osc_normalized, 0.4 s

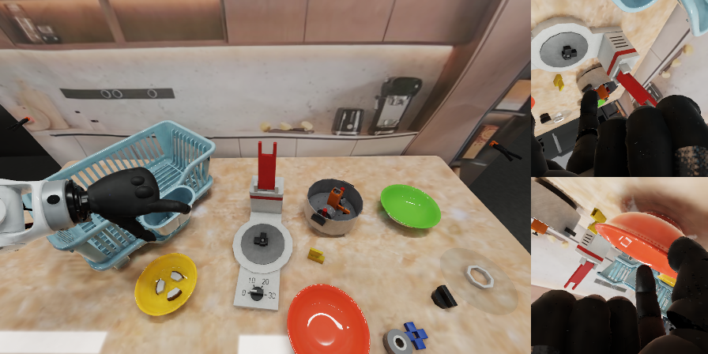R 205 -203 67, 35 49 -80, -70 -43 -57, 33, tips -8 -132 186, -8 -168 186, -10 -141 106, 3 -138 95, 18 -131 88. L 431 207 228, -2 -29 -96, 67 -71 21, 64, tips -26 116 187, -20 195 186, -14 141 92, 4 140 85, 17 139 82. Camera 170 -9 615, 70 1 -71, 1 -100 0

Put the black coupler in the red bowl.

[0.253, 0.177, 0.114, -0.089, 0.126, -0.164, 0.23, 0.000, 0.000, 0.000, 0.000, 0.000, 0.000, 0.000, 0.000, 0.000, 0.000, 0.000, 0.000, 0.000, 0.000, 0.000, 0.004, -0.002, 0.007, 0.002, -0.006, -0.003, -0.40, 0.000, 0.000, 0.000, 0.000, 0.000, 0.000, 0.000, 0.000, 0.000, 0.000, 0.000, 0.000, 0.000, 0.000, 0.000]
